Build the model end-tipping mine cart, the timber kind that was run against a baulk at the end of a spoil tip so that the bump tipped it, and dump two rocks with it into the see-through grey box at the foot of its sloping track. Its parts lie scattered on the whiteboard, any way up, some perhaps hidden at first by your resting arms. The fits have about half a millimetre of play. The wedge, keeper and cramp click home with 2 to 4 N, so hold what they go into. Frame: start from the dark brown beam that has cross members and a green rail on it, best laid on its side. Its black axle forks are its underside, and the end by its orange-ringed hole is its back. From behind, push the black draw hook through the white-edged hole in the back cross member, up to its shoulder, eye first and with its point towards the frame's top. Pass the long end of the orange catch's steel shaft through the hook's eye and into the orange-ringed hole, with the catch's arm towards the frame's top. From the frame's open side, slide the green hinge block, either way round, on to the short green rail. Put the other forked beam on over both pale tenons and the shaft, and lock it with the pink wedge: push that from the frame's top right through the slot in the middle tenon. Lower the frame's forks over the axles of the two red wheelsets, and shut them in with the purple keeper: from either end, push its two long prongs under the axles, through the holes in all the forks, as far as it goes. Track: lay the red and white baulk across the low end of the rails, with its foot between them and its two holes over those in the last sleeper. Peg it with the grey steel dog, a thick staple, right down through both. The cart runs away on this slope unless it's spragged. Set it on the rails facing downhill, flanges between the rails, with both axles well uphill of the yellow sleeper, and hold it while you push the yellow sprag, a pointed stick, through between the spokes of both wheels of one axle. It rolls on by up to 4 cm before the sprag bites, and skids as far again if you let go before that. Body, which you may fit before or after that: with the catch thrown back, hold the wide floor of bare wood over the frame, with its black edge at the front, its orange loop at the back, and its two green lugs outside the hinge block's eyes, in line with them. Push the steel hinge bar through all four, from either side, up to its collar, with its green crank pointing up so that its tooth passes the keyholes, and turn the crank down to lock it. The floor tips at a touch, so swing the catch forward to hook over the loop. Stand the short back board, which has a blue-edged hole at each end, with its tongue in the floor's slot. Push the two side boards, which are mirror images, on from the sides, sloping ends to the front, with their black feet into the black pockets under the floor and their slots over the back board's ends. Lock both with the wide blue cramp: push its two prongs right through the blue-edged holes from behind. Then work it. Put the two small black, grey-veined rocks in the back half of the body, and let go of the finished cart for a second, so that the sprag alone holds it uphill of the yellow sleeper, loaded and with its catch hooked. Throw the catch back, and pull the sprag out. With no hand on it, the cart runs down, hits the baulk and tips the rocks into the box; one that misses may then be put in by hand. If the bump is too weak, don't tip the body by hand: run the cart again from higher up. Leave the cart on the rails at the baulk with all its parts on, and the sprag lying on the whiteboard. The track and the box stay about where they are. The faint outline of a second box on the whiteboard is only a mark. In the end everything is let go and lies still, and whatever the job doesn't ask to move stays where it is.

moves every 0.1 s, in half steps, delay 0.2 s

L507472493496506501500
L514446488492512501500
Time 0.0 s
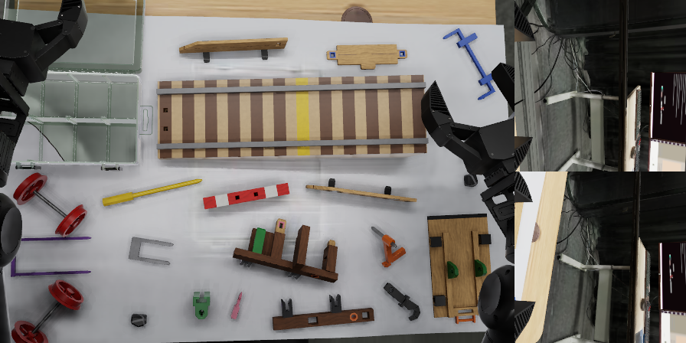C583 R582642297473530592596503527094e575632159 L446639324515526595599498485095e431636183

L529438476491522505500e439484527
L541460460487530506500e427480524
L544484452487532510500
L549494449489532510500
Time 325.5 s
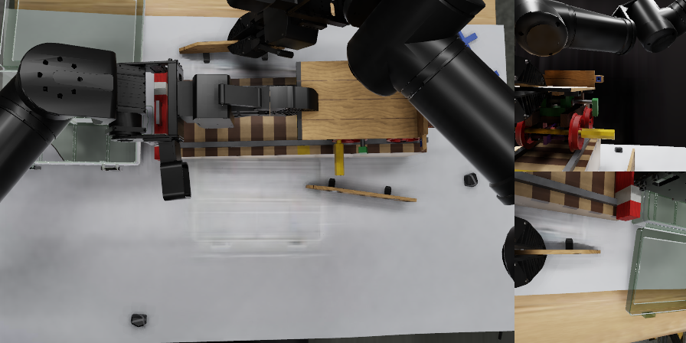C583 R508668309449586497493500600004e582595239 L532638282599488501512599501004e426613229

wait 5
R500486500
R500472500
R508450501
R514434502
R539422503502500500496
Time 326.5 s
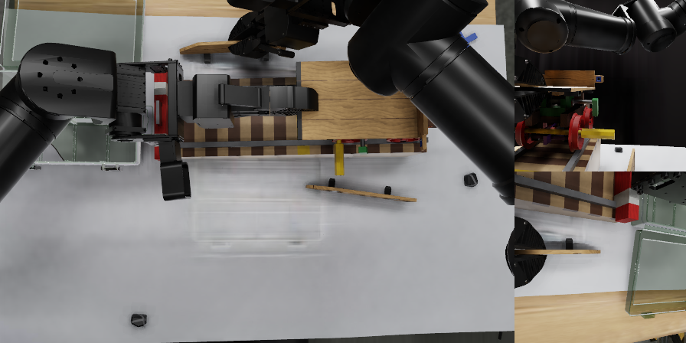C583 R509664309450586496493501600005e585592238 L532638282599488501512599501004e426613229

R556416498504500499495
R573418500504502497495
R576422498503502495495
R583428499503504494495
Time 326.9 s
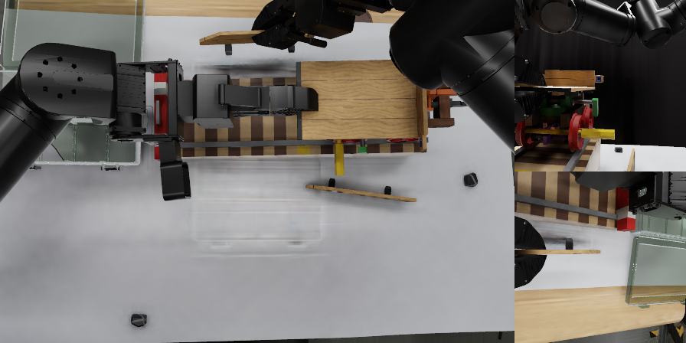C583 R520651308451587497494500600005e594587236 L532638282599488501512599501004e426613229

R585432498503504494495
R570446494503504494495e539480476
R552458495503502494495e530488480
R535470491501500496495
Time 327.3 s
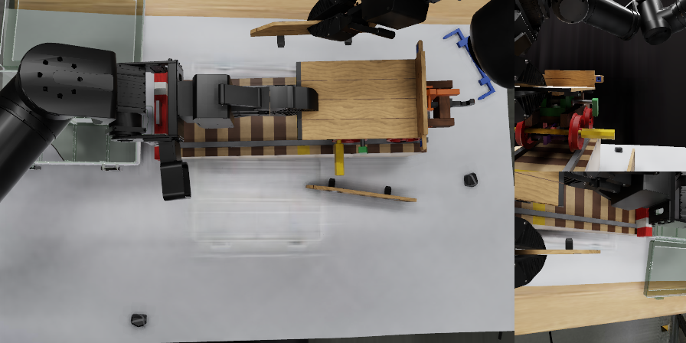C583 R537639307456590499497499600005e603581232 L532638282599488501512599501004e426613229

R531476494
R522478497502502498495
R513482492
R508482487
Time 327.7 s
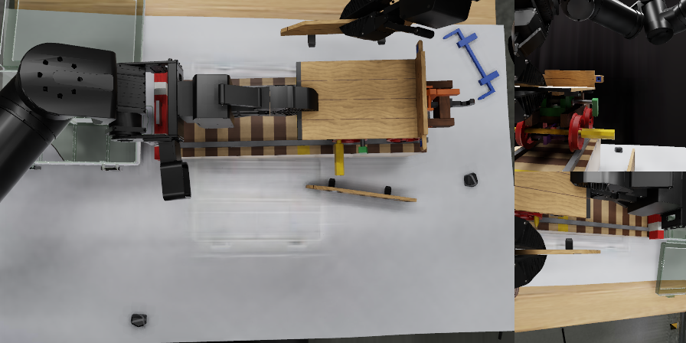C583 R544636305458591500498500600005e608579229 L532638282599488501512599501004e426613229

R509484489500500498495
R507486489
R505486489
R507488489
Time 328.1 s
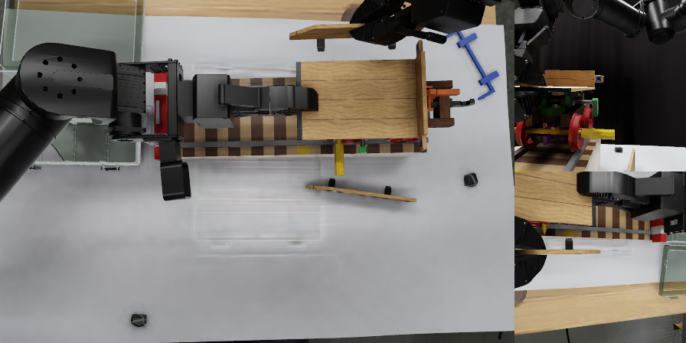C583 R545634303460591500499500600005e610578227 L532638282599488501512599501004e426613229

R507488489
R503490494502500500495
R499492496
R498494498
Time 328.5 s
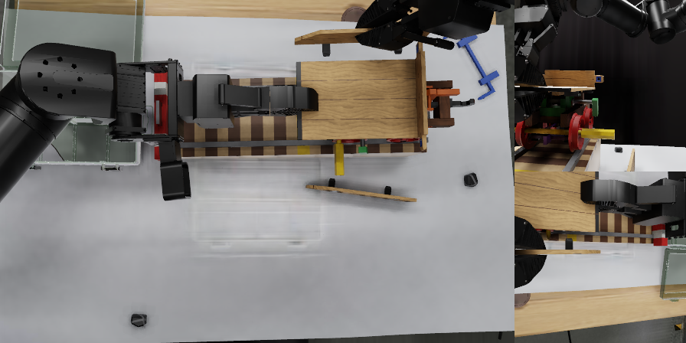C583 R547633301460592500499500600005e611577226 L532638282599488501512599501004e426613229

R500494502
R500496502
R500496502
R500494502
R500494500
R500496500
R500496502
R500494502
R500494500
R500496500
R500496502
R498494500500502500495
R498494498498502500495
R495494495
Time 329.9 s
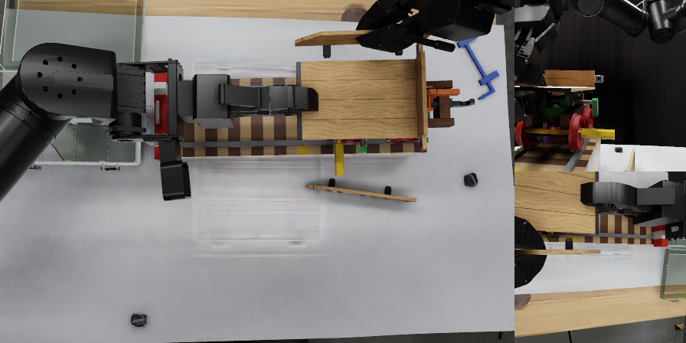C583 R547633301460592500499500600005e611577226 L532638282599488501512599501004e426613229

R497494494
R497494496
R500494500
R498494500
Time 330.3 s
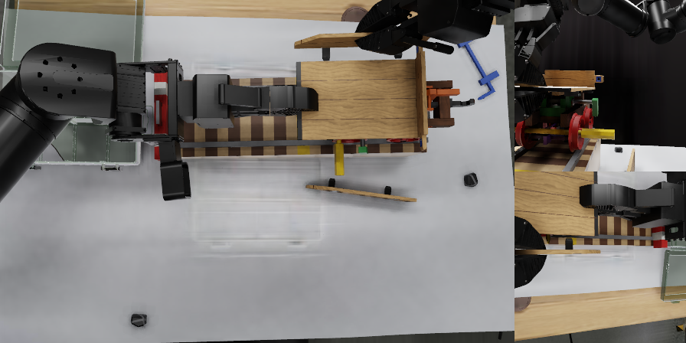C583 R546633300460592499500501600005e611577226 L532638282599488501512599501004e426613229

R498494500
R500494500
R498494500
R498494500
R498494500
R498494500
R498494500
R500496500
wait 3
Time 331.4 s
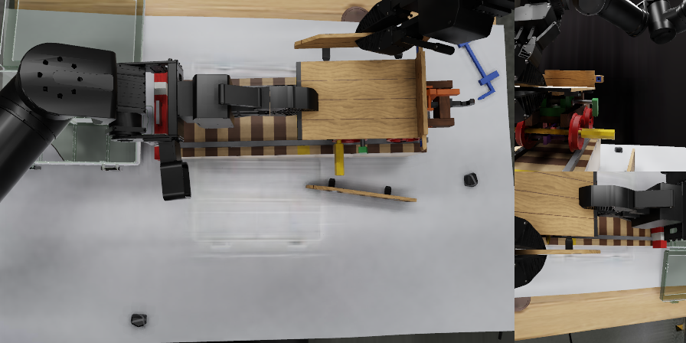C583 R546632300460592499499500600005e612577226 L532638282599488501512599501004e426613229

hold
R500496500
R500496498
R499496496
R499498496
R499498496
R499500494
R501500494
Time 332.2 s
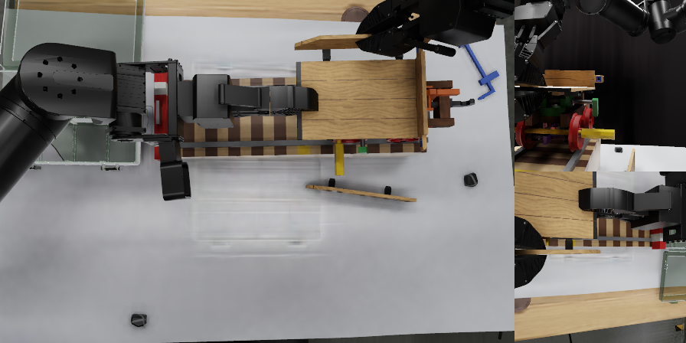C583 R546632299460592499499500600005e612577225 L532638282599488501512599501004e426613229

R501500494
R501500494
R499502492
R499502492
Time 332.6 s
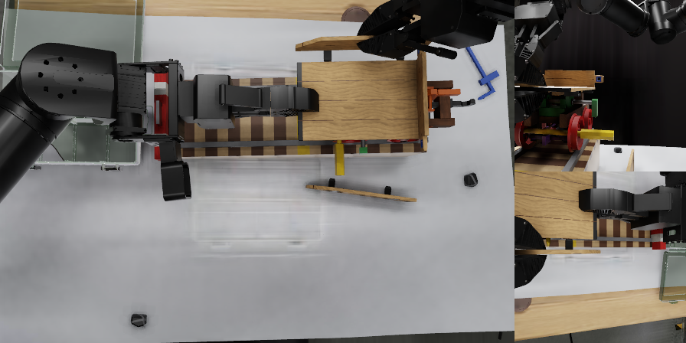C583 R547631298460592500500500600005e613577225 L532638281599488500512599501004e426613229

R499502494
R499502494
R499502494
R499502494
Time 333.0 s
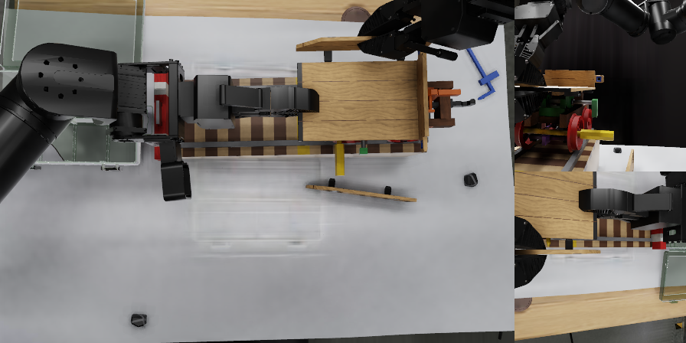C583 R547631298460592501500499600005e613577224 L532638281599488500512599501004e426613229

R499502494
R499502494
hold
hold
hold
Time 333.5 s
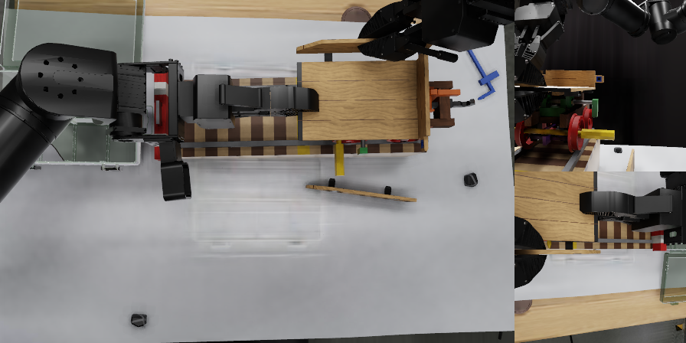C583 R547632298460592500500500600005e613577224 L532638281599488500512599501004e426613229

hold
R499500496
R501502490
R500500486
R501500492
R501500496
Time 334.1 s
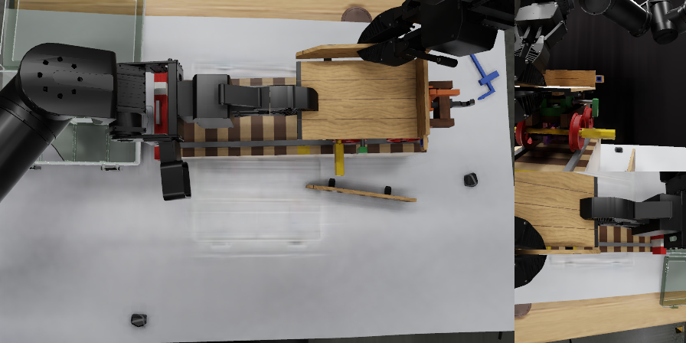C583 R547632295460592499499501600005e614577223 L532638282599488501512599501004e426613229

R501500494
R501500496
hold
hold
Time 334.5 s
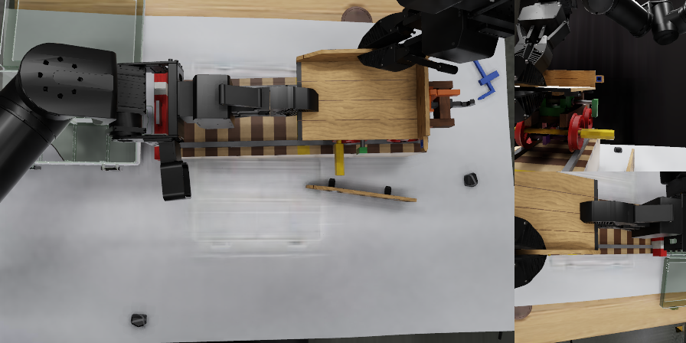C583 R547632294460592500500500600005e615576222 L532638281599488500512599501004e426613229

hold
R500500498500502500514
R500500498500502500510
R500500500500500500508
hold
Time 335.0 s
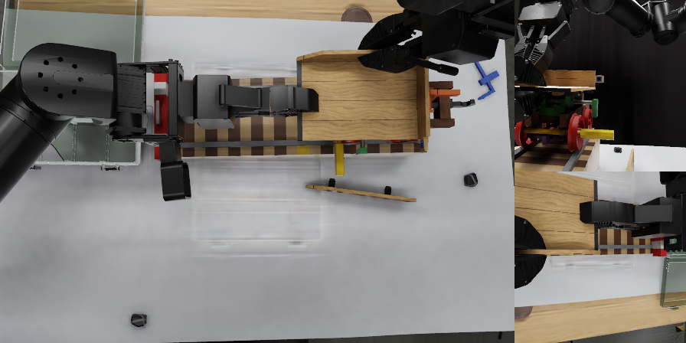C583 R547632294460592500500501600012e615576222 L532638281599488500512599501004e426613229

R503500504
R503500504
R503500504
R511482505
R517464504
R521452505
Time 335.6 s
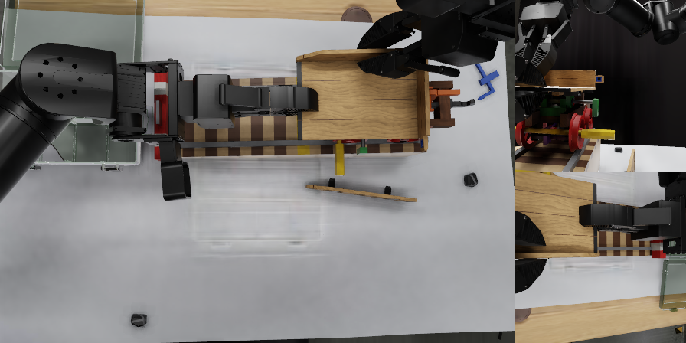C583 R547631293460592499500501600014e615576222 L532638281599488500512599501004e426613229

R521450507
R530450500498504502500
R540446497495506505500
R555458488491510507500
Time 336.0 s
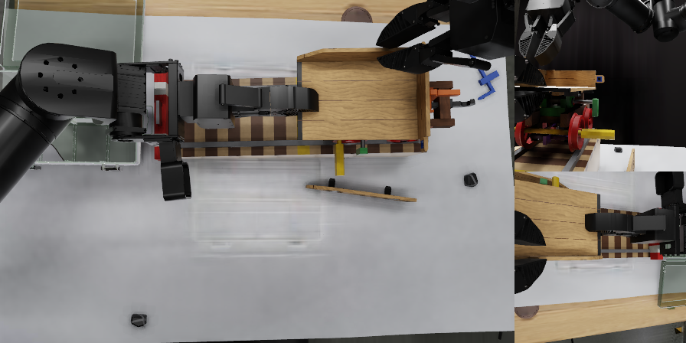C583 R551622292459591497500503600014e618572220 L532638281599488500512599501004e426613229

R562470481487512508500
R561480477485512508500
R559490474485514510500
R562498469483516510500
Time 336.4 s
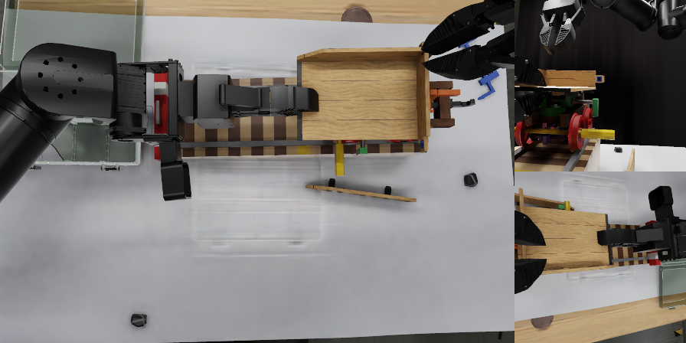C583 R563615286452587490506515599014e622569213 L532638281599488500512599501004e426613229

R562502467483514510500
R558510464487514510500
R555516458489514510500
R555520456489514510500
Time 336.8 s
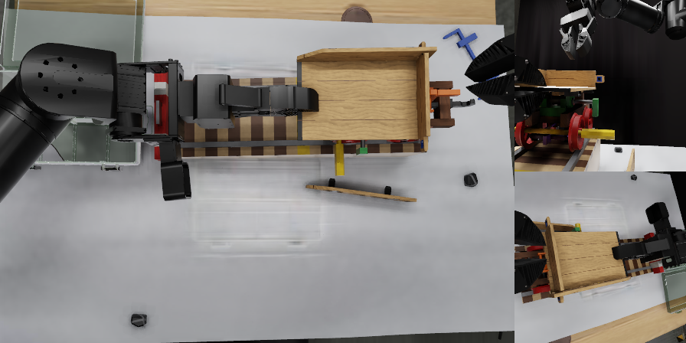C583 R573615279445582485513526596014e626567205 L532638281599488500512599501004e426613229

R544530456495512509500
R540540454499512508500
R534544451499510508500
R522552453503506506500
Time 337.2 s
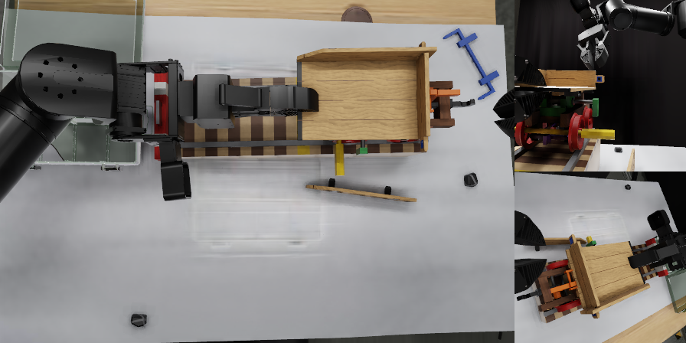C583 R582620270437577487518531593014e630564194 L532638281599488500512599501004e426613229

R510560452509504505500
R503562451511502505500
R494564456513500504500
R481564462517498504500
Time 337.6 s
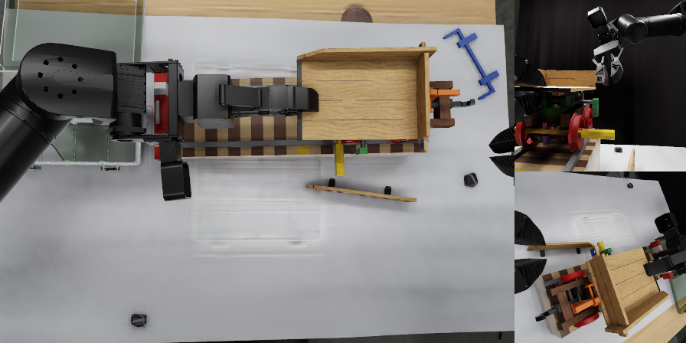C583 R584630261433574494520526595014e632559183 L532638281599488500512599501004e426613229

R475564463517498504500
R470562470514498502500
R464564475514496500500
R461560477516494502500
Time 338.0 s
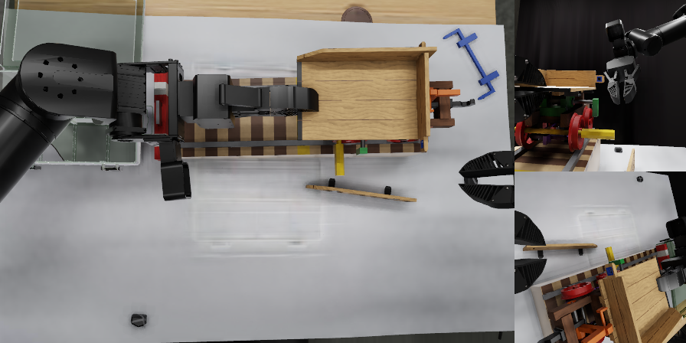C583 R579642255431573503518514597014e632557178 L532638281599488500512599501004e426613229

R457556484512496502500
R462550489508498501500
R465540493508498501500
R473532494506498499500
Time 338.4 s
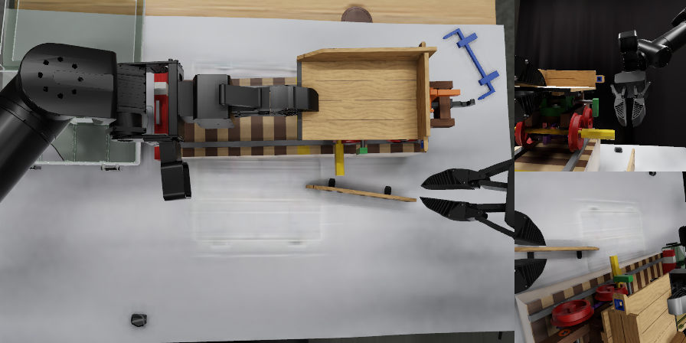C583 R571653252430571508515504599014e632560179 L532638281599488500512599501004e426613229

R483522496
R486518500
R488518502
R488516502502498500500
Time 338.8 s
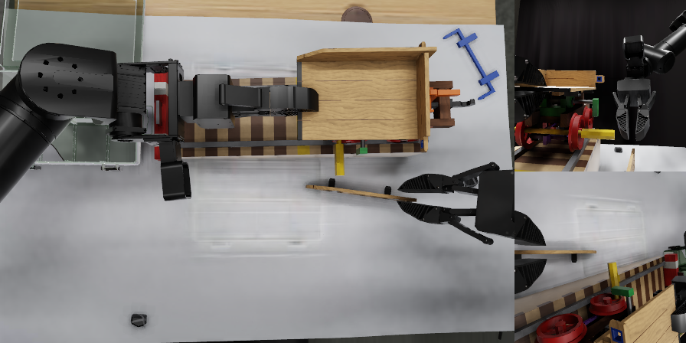C583 R567658251430571509514501599014e632563181 L532638281599488500512599501004e426613229

R490514501
R492516501
R492516501
R492516503
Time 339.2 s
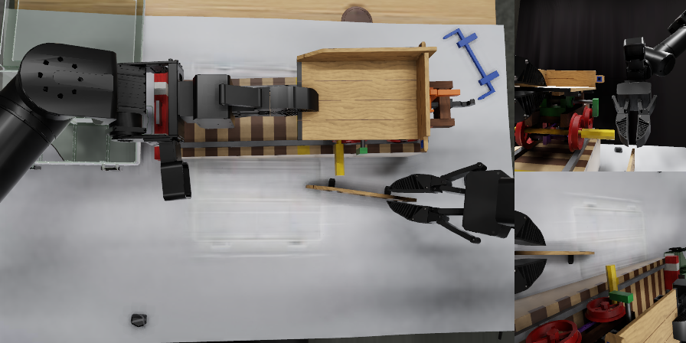C583 R564660251430571509513501599014e632564182 L532638281599488500512599501004e426613229

R496512503
R500508502
R504506501
R502504502
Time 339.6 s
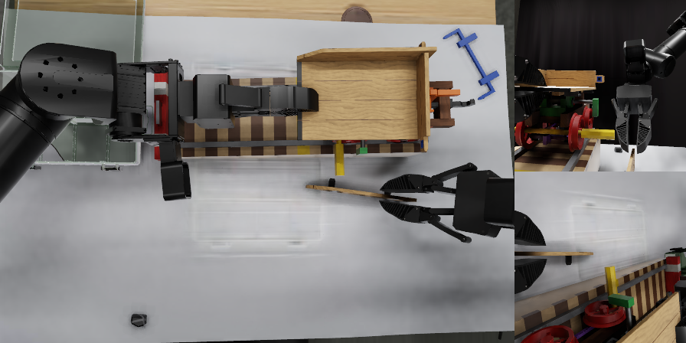C583 R563661251430571509513501599014e632566183 L532638281599488500512599501004e426613229

R502504502
R502504502
R502504502
R502504502
R502504502
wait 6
R490510501
R482518502
R480520501
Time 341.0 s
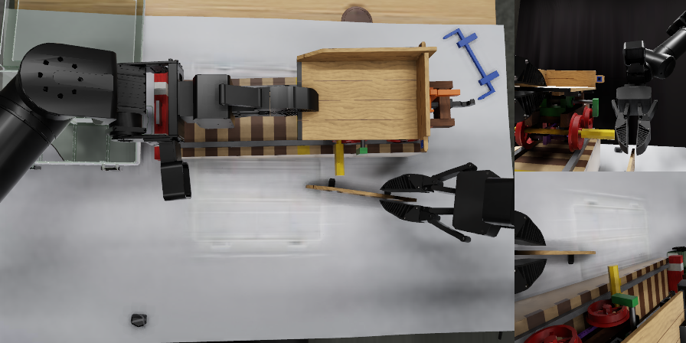C583 R562662252430571509514500599014e632566184 L532638281599488500512599501004e426613229

R492512499
R494508499
R492510501
R488512502
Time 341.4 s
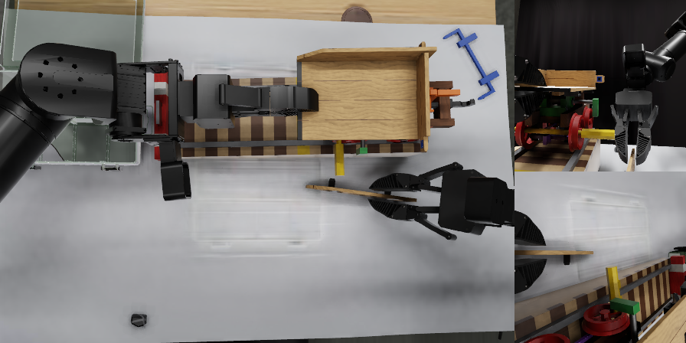C583 R560665252430571509513500599014e631569186 L532638281599488500512599501004e426613229

R490512499
R490510499
R494508499
R494506501
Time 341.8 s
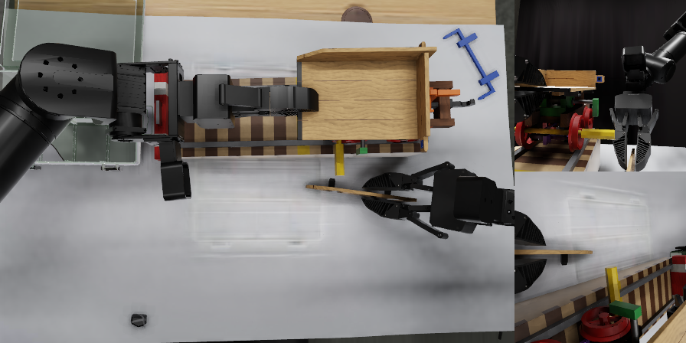C583 R557667252430571509513500599014e631570187 L532638281599488500512599501004e426613229

R498504500500500500485
R500502500500500500485
R502500500500500500491
hold
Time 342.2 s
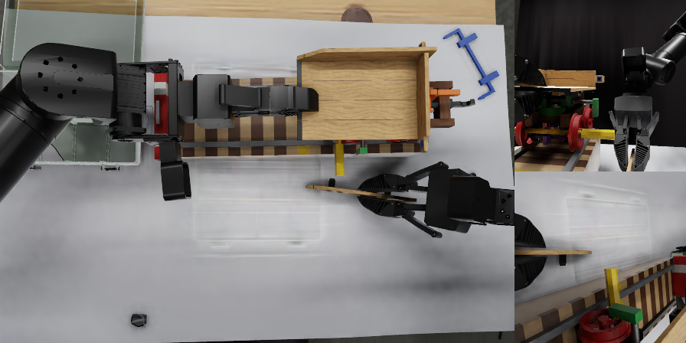C583 R557668252430571509513500599005e631571187 L532638281599488500512599501004e426613229

R500500498500500500495
R500500498500500500495
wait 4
R500486498
R500472498
R493452491501496492495
R485436482502492484495
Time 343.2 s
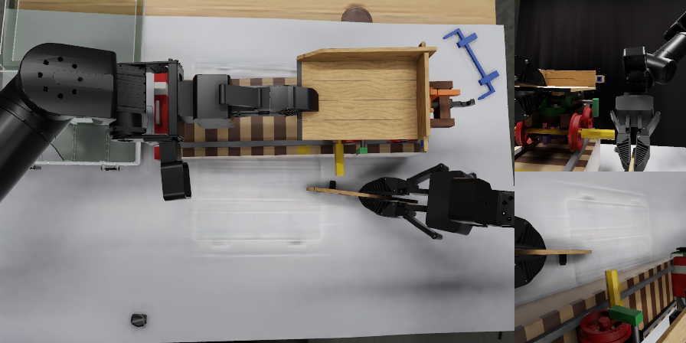C583 R557666251430571508513501599005e631569186 L532638281599488500512599501004e426613229

R473424479505484477495
R469424480506482469495
R461410495506480471495
R457398510505480477495
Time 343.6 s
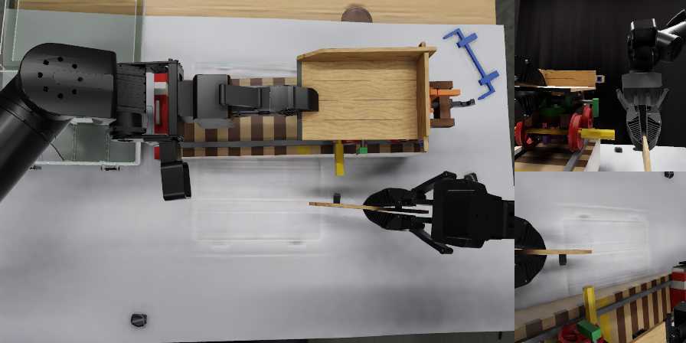C583 R555655246444583503506500600005e632563184 L532638281599488500512599501004e426613229

R462400548506490499495
R466408573504498518495
R491446568502504516495
R496474545503502510495
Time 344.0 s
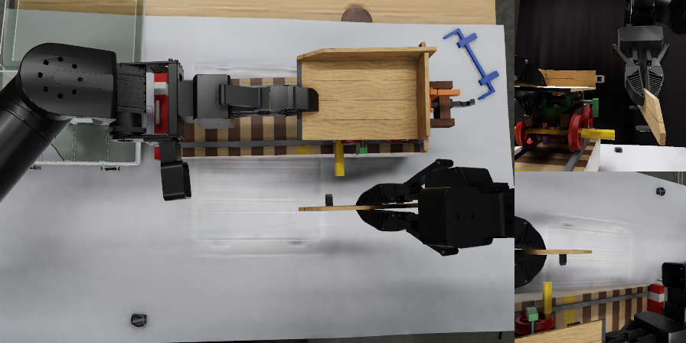C583 R547637252447585499498499600005e632563187 L532638281599488500512599501004e426613229

R500488526501502506495
R499488522501502506495
R501488522
R499490520501502504495
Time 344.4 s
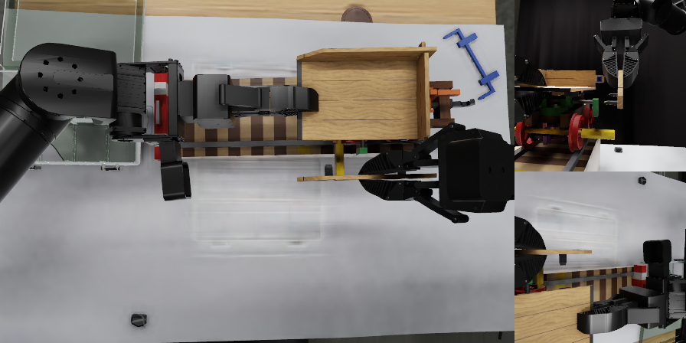C583 R547634258442582501499499600005e631564190 L532638281599488500512599501004e426613229

R498488518501502506495
R498490518
R500492514
R499494508
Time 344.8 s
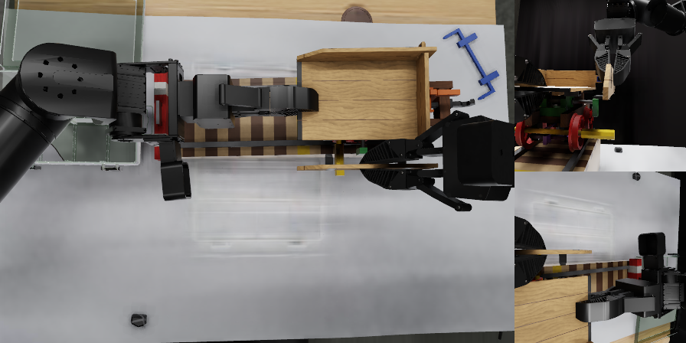C583 R547633261440580501500499600005e631565191 L532638281599488500512599501004e426613229

R501494506
R501494504
R501494504
R501494504
R501494504
R501494504
R499496504
hold
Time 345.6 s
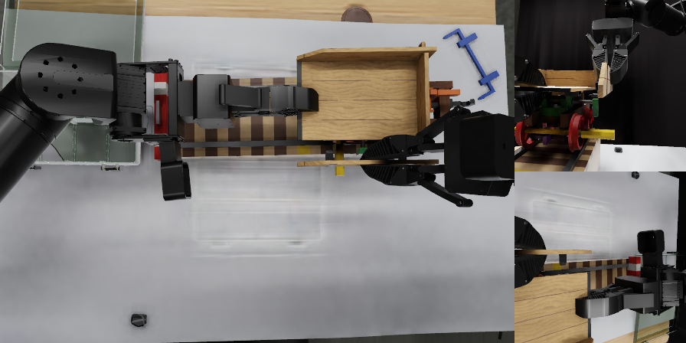C583 R547632261440580501500499600005e631565191 L532638281599488500512599501004e426613229

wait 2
R501498504
R501498508500500502495
R501498510
R499500508
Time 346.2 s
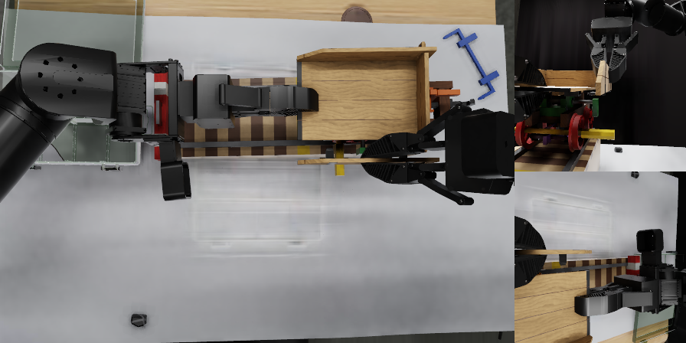C583 R547632262440580502500498600005e631565192 L532638281599488500512599501004e426613229

R499500504
hold
hold
hold
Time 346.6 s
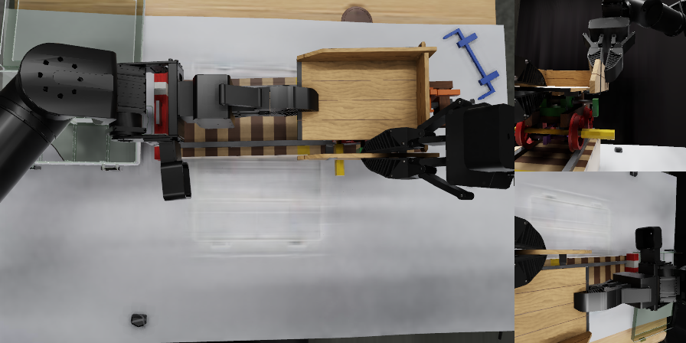C583 R547632263439579501500498600005e631566193 L532638281599488500512599501004e426613229

R500500502
R500502502498502500495
R501502506
R499500508
R499498510
R499500510
R501500506
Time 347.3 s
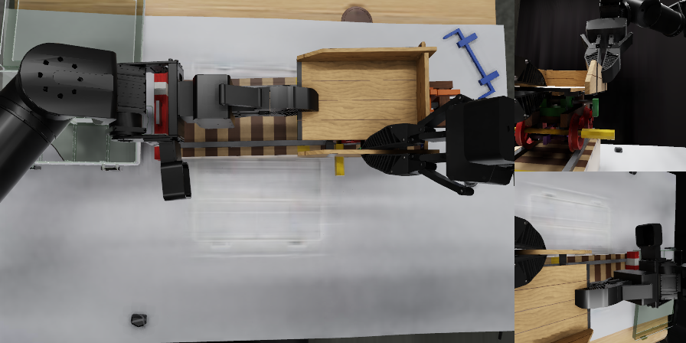C583 R547632265439579501501499600005e630566193 L532638281599488500512599501004e426613229

hold
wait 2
R501500506
R500500512
R500500514
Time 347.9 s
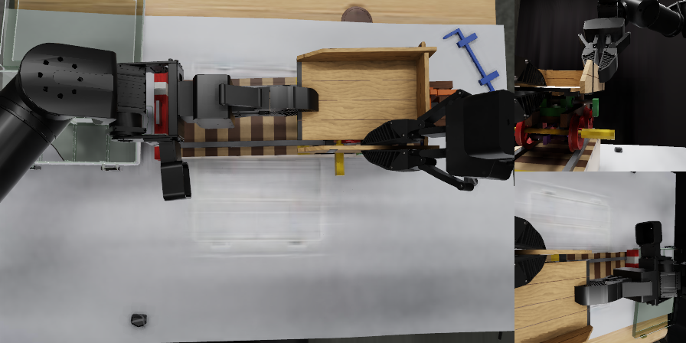C583 R547632266439579501501499600005e630567195 L532638281599488500512599501004e426613229

R500500512
R501500510
R501500506
hold
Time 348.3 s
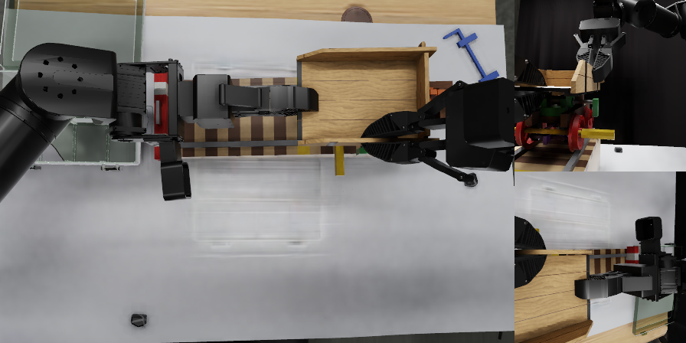C583 R547632268439579501501499600005e630568196 L532638281599488500512599501004e426613229

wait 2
R500500502502498500514
R500500502500498500510
R500500500500500500508
hold
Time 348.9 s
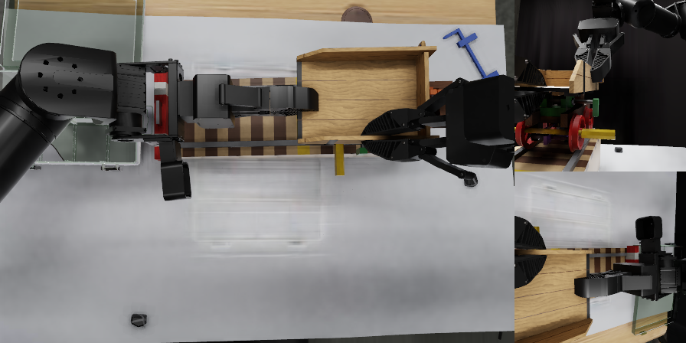C583 R547632269439579501500499600011e629568196 L532638282599488501512599501004e426613229

hold
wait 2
R510486497
R520474497
R525466503
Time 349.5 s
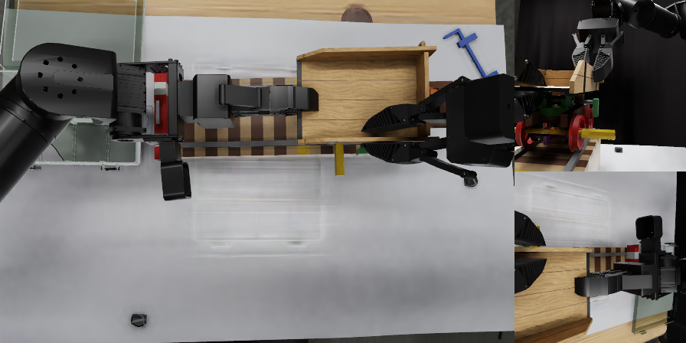C583 R548631268439579501501499600013e630567196 L532638282599488501512599501004e426613229

R524466501
R527468502
R527468502
R535462503502500498500
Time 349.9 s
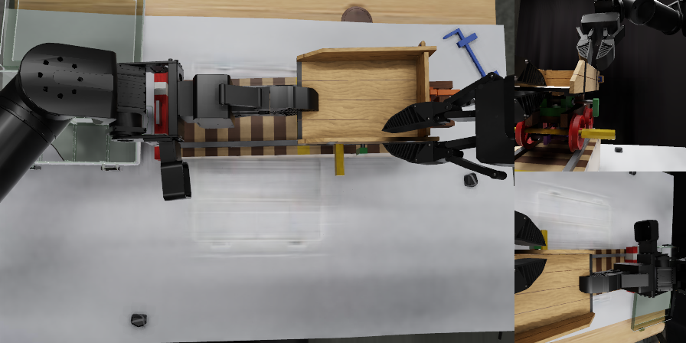C583 R552624268439579501500499600013e631564192 L532638282599488501512599501004e426613229

R545456504504498497500
R560478512507492493500
R571502516508488487500
R567514515508490487500
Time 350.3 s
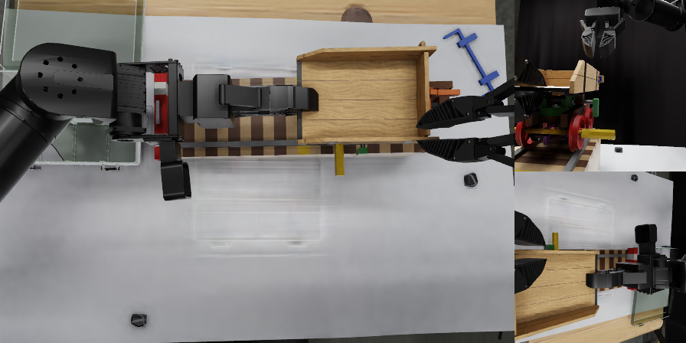C583 R561618269441581501497496600013e631562189 L532638282599488501512599501004e426613229

R563526518508490487500
R561538520506488485500
R559542520504488485500
R558544522504488483505
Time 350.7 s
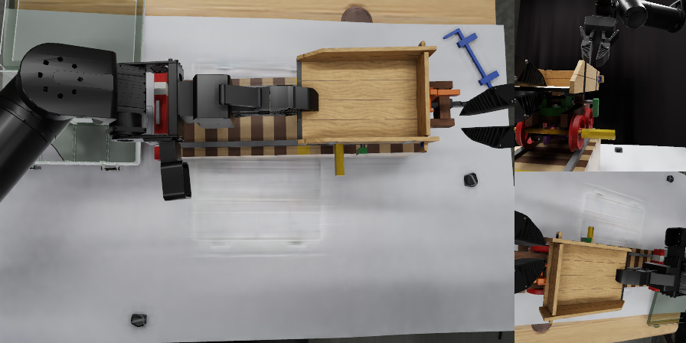C583 R575621273450587503487489599013e631562189 L532638282599488501512599501004e426613229

R556546525504490483505
R552546525504490485500
R554546527504488483500
R552548527502488482500
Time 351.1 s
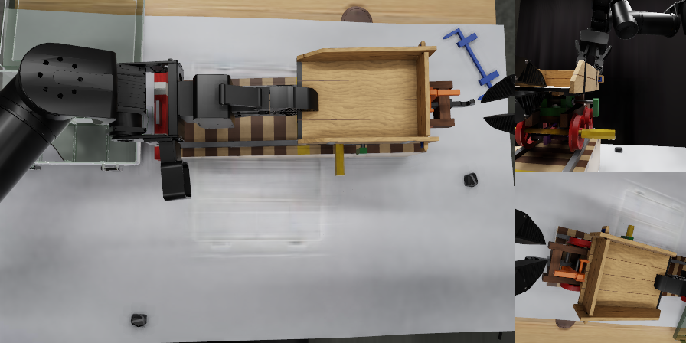C583 R586629279461592503477487596017e630565194 L532638282599488501512599501004e426613229

R550548527502490482500
R548550530502490482505
R548550530502490482505
R547548532500490484500e481536537
